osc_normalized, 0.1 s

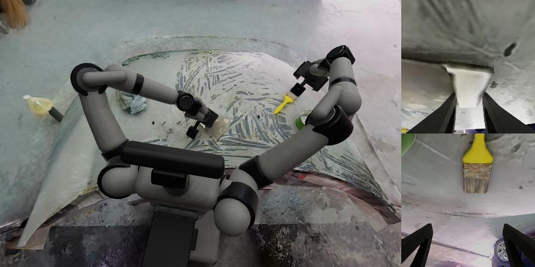R 599 -435 1091, 30 -18 -94, 57 82 3, 75. L 408 -35 984, 41 -17 -90, 45 89 3, 28. Base. Camera -62 -57 1797, 43 5 -90, 16 -99 3

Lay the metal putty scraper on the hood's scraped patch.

[0.000, 0.000, 0.000, 0.000, 0.000, 0.000, -0.66, 0.000, 0.000, 0.000, 0.000, 0.000, 0.000, -0.09, 0.000, 0.000, 0.000]
